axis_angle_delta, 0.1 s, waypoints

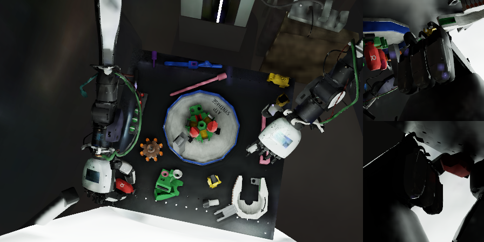R 666 -153 16, 21 74 -64, -97 25 -2, 26, tips 19 97 72, 20 45 77, 16 74 8, 35 72 0, 52 73 -14. L 433 186 61, -24 -70 -67, 97 -21 -13, 90, tips 30 -127 71, 26 -12 75, 21 -72 11, 36 -69 -3, 50 -67 -14. Camera 735 22 1182, -25 -5 -97, -22 98 0

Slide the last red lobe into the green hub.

right position: 0.0 0.0 2.5; rotation: -0.80 0.20 0.57 0.4; gripper: 0.0; thumb: 0.0 0.0 0.0
left position: -0.1 0.1 0.0; rotation: -0.74 0.20 -0.65 0.5; gripper: 9.5; thumb: 0.0 0.1 0.0; index: 0.0 -0.1 0.0
